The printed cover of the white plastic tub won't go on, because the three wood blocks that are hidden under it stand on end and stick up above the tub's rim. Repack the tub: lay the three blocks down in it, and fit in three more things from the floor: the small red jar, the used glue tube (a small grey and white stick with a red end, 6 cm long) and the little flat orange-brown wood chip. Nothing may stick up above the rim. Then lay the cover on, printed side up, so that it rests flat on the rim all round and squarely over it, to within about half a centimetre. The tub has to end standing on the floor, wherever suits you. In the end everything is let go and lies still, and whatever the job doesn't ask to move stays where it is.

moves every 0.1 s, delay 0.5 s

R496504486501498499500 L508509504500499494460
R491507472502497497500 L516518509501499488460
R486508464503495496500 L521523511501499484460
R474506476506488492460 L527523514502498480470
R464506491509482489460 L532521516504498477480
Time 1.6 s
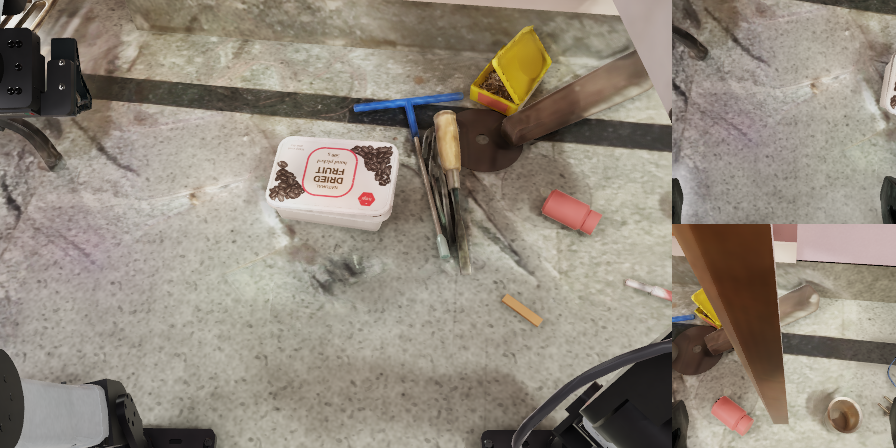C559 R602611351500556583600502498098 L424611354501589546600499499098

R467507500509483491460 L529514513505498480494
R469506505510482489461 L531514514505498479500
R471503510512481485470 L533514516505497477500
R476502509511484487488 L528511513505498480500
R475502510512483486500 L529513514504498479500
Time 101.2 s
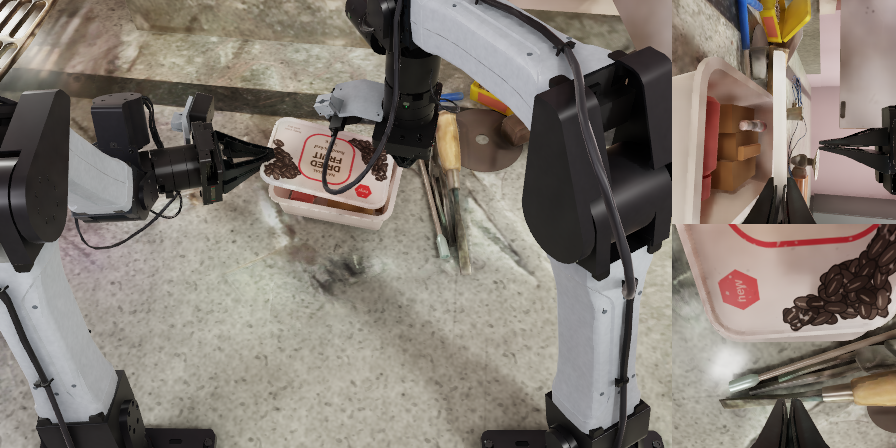C559 R517658368500600499526501597004 L475663378594517528519402498005

hold
L501501499499502500496
L502501499498504500496
L503502498498505500496
L504502495498506500496
L504503492498506500496
L503502492498505499496
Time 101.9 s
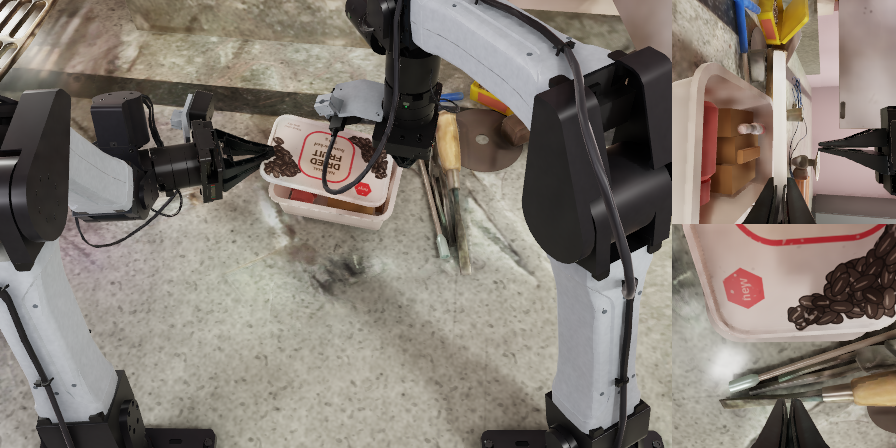C559 R517658368500600499526501597004 L475663378594517528519402496005

L502502492499504499496
L501501493499503499496
L501501494499503499496
L501500495
L501499497
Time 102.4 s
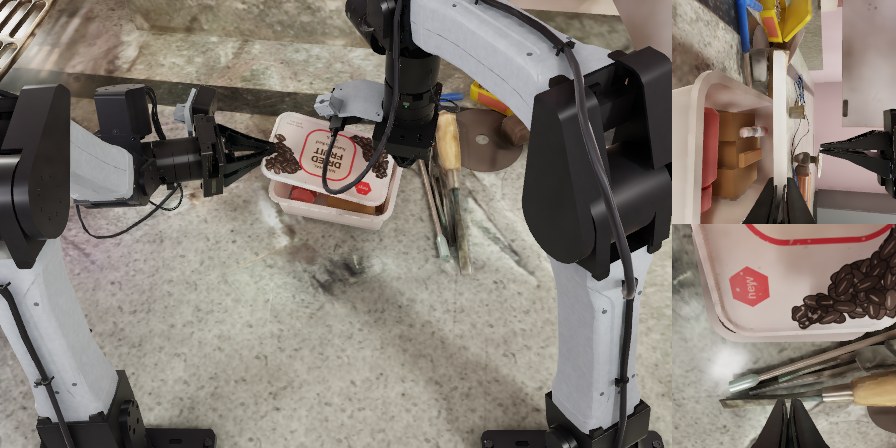C559 R517658368500600499526501597004 L475663380595519526520402496005

hold
hold
hold
hold
hold
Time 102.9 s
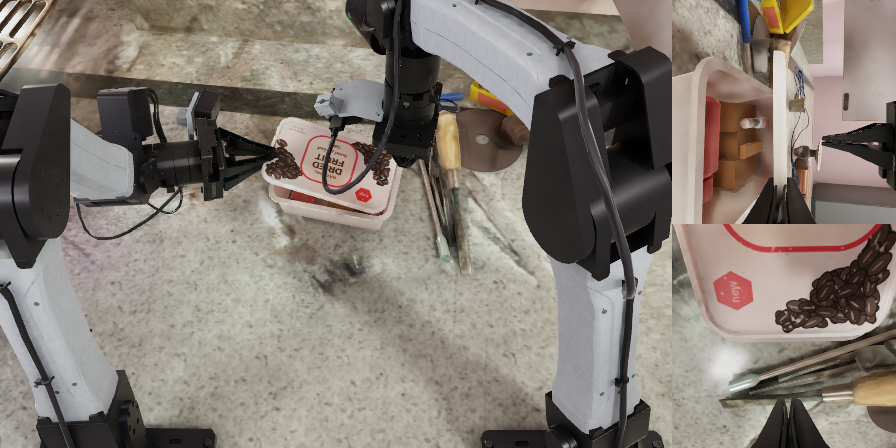C559 R517658368500600499526501597004 L476664378596519523520402497005

hold
R498500500 L501500501
R496500500 L502501501501499499496
R494500501 L503501501
R492499501 L502503501
R491497502 L502506498
R490495503 L501508497
R488493503 L501509497
R488493503 L501509497
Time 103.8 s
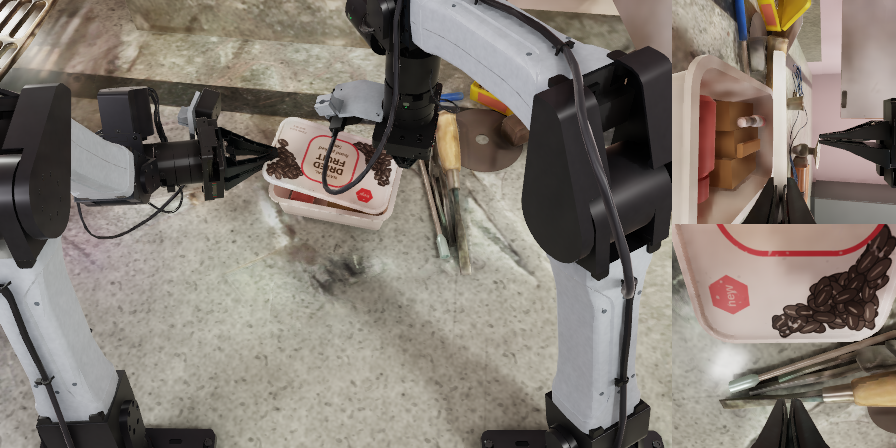C559 R517659368501600499526501597004 L476663378596518522519402496005

R488493502 L501508497
R489494502 L500508497
R489494501 L500507497
R489494501 L499507498
R491493501 L499507498
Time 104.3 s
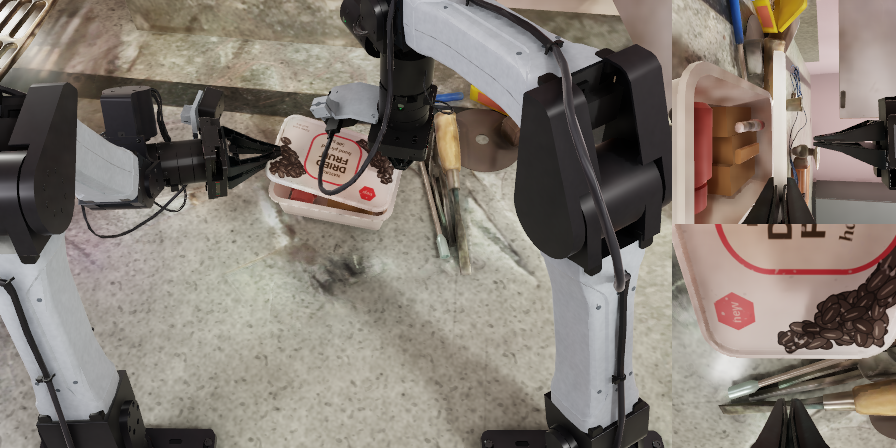C559 R516660369501600498526502597004 L477664378596516522518402494005

R493493501 L499507498
R495493500 L499506498
R495493500 L499504499
R495502500 L500502501500499501514
R495511500 L500501502501499501510
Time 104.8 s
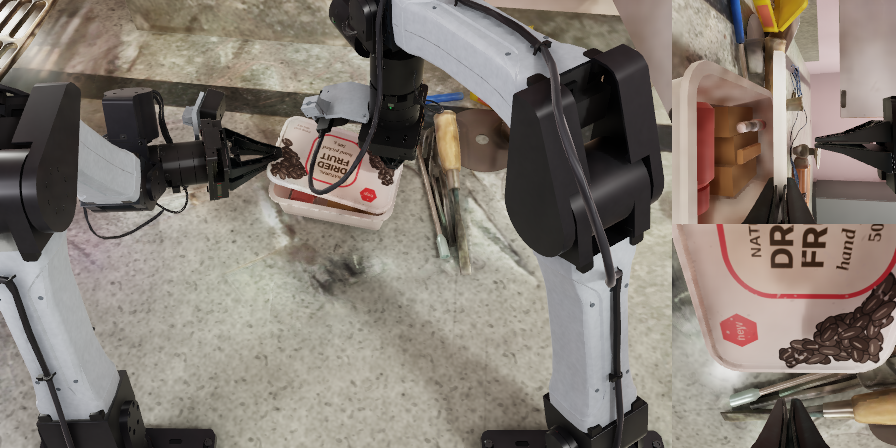C559 R513660369501600498525502597004 L477664378596516522518402494005

R497519500 L499503502501499501507
R499525500 L499506501
R499524501 L499508501
R498522503 L498509500
R497518504 L498507500
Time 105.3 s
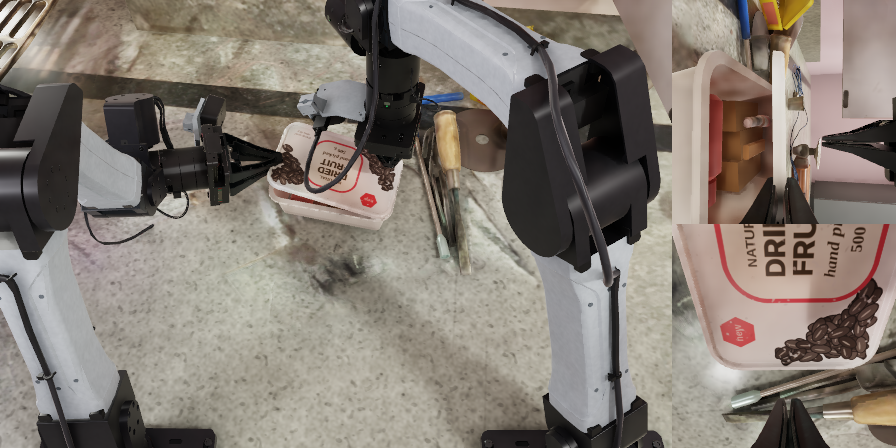C559 R512660369501600499526501597004 L477666377596517523518402496011

R498516503 L498505500
R499513502 L498503500
R499511500 L498503500
R499509500 L499502500
R500509499
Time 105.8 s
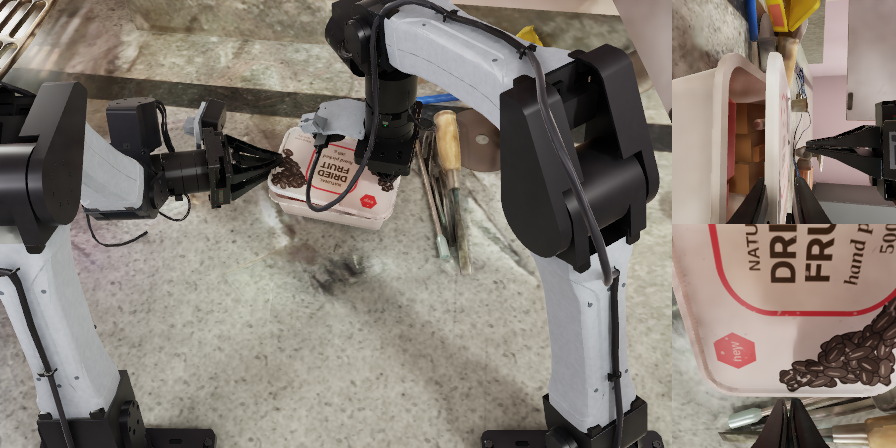C559 R512667369501600498526502597004 L477668378596517523519402497014

R500507499
R500506499
R500504499 L495500501
R500504499 L492500502500499500500
R500504499 L489500502500498500500
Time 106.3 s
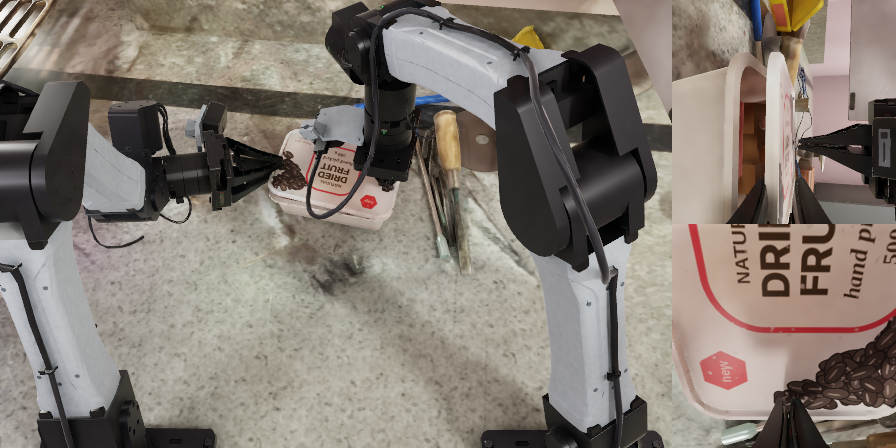C559 R512671369501600499526501597004 L477670378596517523519402497014

R500503499 L486499504499496499500
R500502499 L484499504499496499500
L484499504499496499500
L481497503499495499500
L479496501499495499500
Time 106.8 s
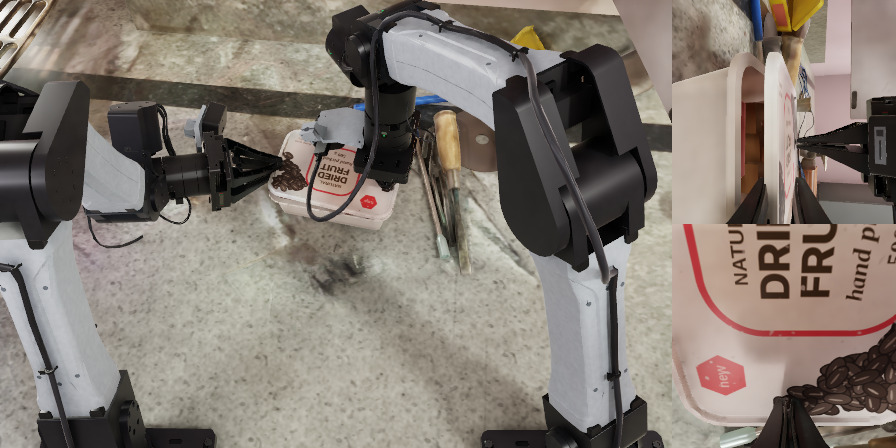C559 R512671369500600499526501597004 L477670378596518524519402495014

R500489500 L477493497499495499500
R500478500 L477489494500495499500
R506465498 L481484488501497499515
R513454497 L484480485502498499515
R514461496 L490481488502500499509
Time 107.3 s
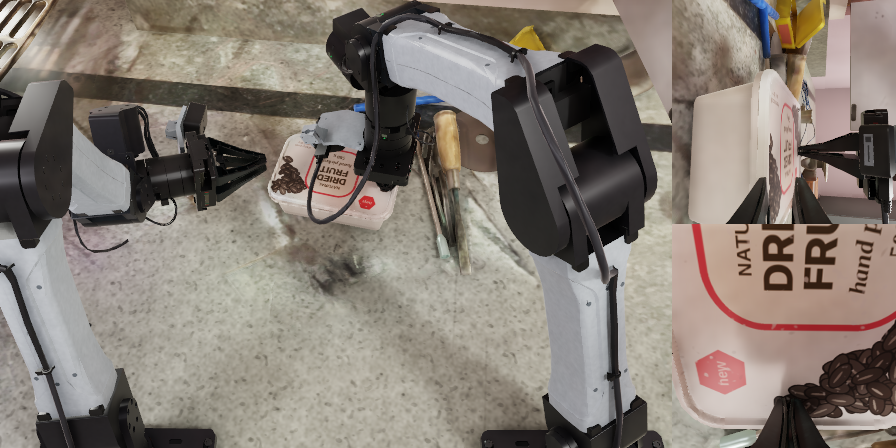C559 R512672369501600499526501597004 L470670380594518530520402497014

R521461492501499501531 L493484488501501498521
R525463493502499501531 L495487488501501498521
R527464494503499501517 L495488487500501498511
R524469493503499501500 L496486489
R521476492502498501536 L497486492502501498521
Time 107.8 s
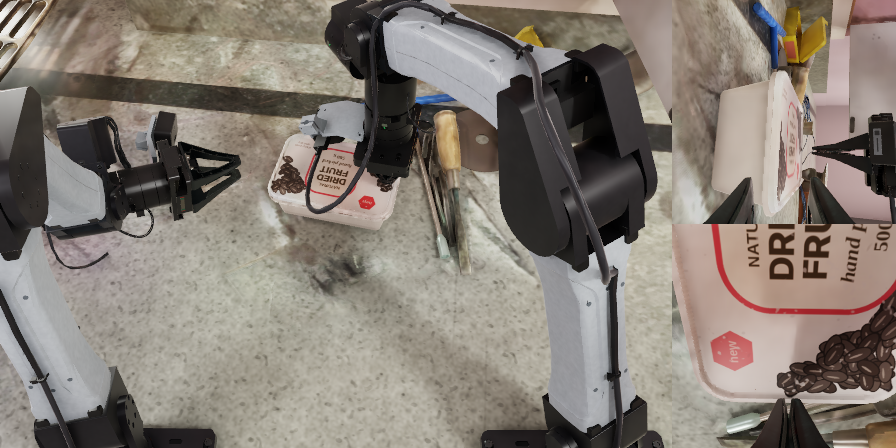C559 R513667368501600497526502596004 L462669377591519537520402500028

R519481491501498500536 L498487493501502498521
R518484493501498500519 L499489493501502498511
R516484494 L499488495
R515484494 L499486496502501498500
R514483494 L498486496
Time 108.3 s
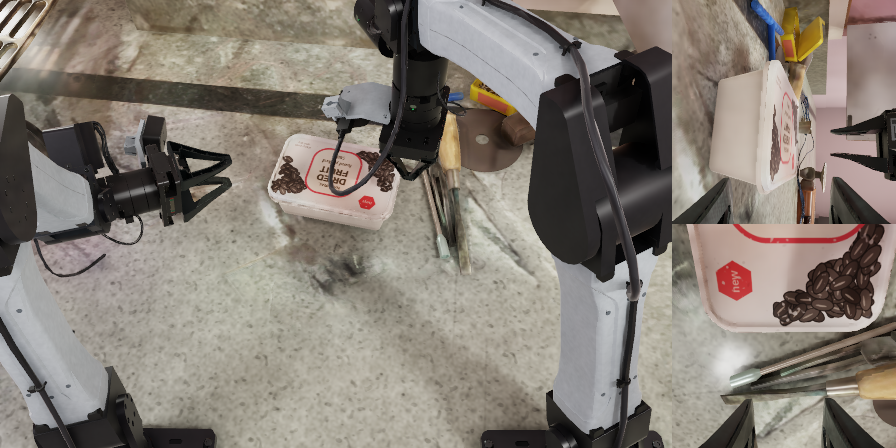C559 R520659367501600498527502596042 L460667374590519538521402500054

R514483495502498501500 L498487495
R512484496 L498488496
R510485496 L499489496
R507486496 L500489496
R505486495 L500489496
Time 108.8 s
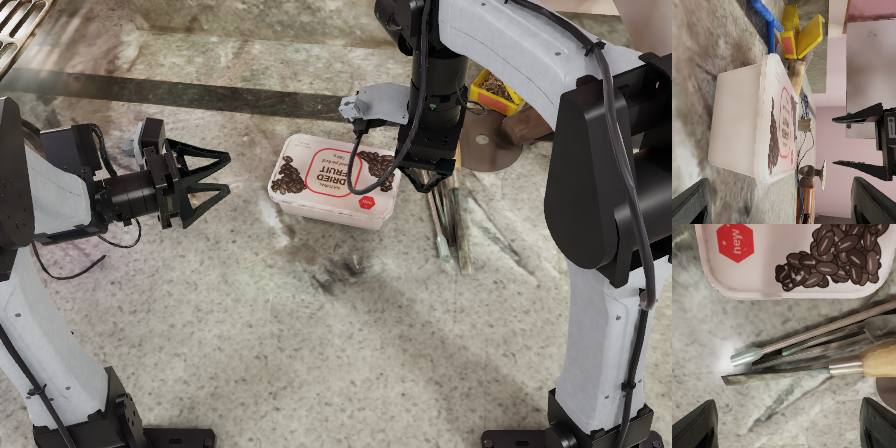C559 R525658366501600497527503596069 L459667373590519538521402500069

R505486496 L500489496
R505486496 L500490497
R504488497 L500494498
R503493498 L500498499
R501498499
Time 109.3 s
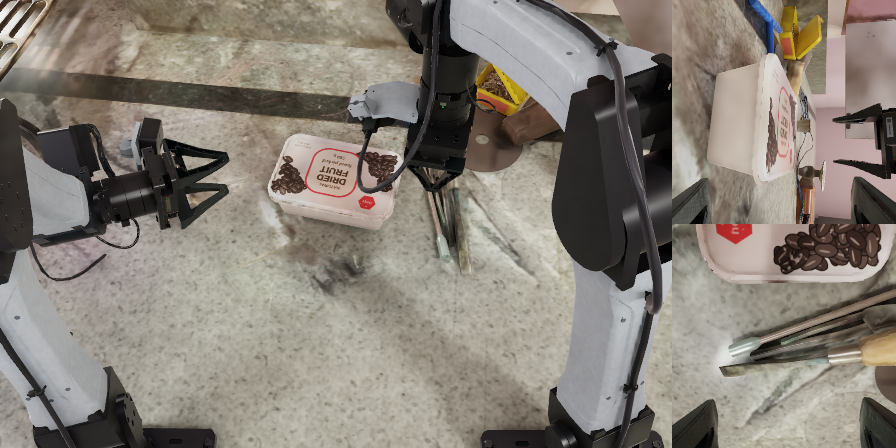C559 R527657365501600497526503596069 L459667373590519539520402500069

hold
hold
hold
hold
hold
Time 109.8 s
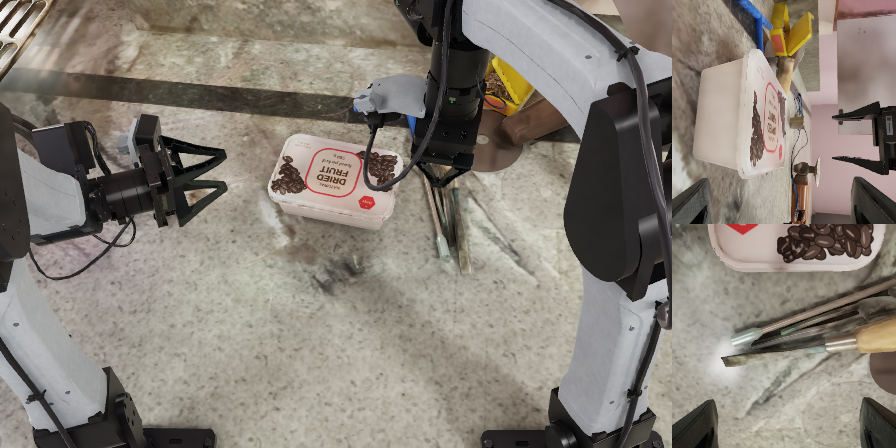C559 R528653364501600499525501597069 L459664372591517538519402499069

hold
hold
hold
hold
hold
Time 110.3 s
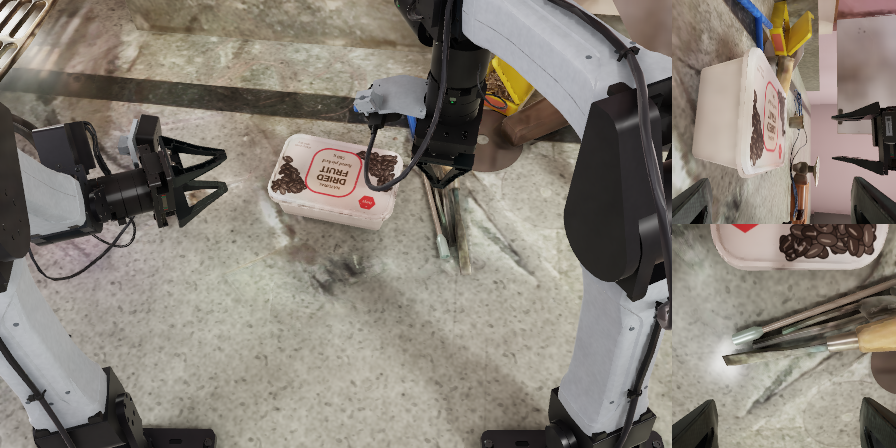C559 R528653364501600499525501597069 L459664372591517538518402499069

hold
hold
hold
hold
hold
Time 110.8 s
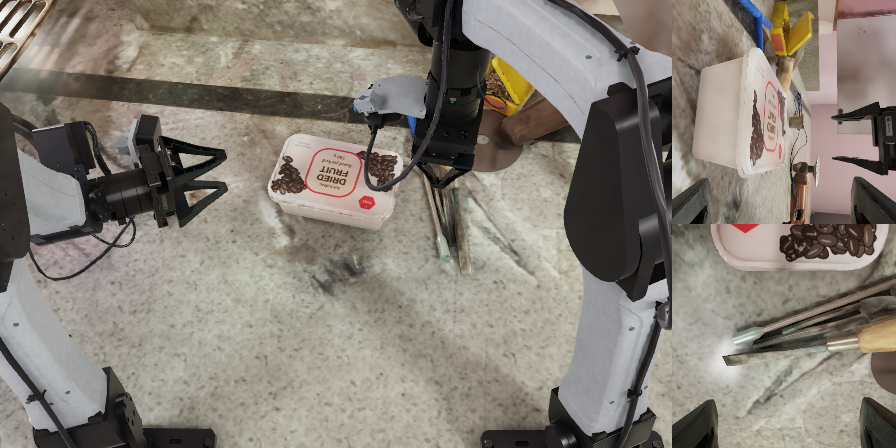C559 R528653364500600499525501597069 L459664372591517538518402499069

hold
hold
hold
hold
hold
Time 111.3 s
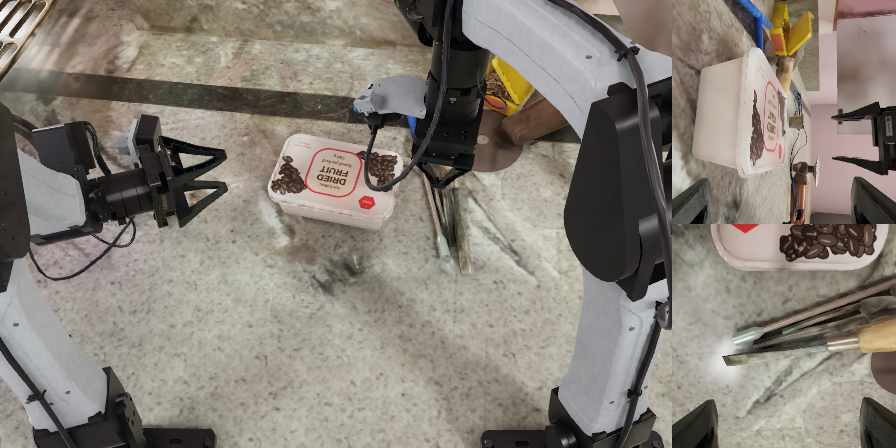C559 R528653364500600499525501597069 L459664372591517538518402499069

done
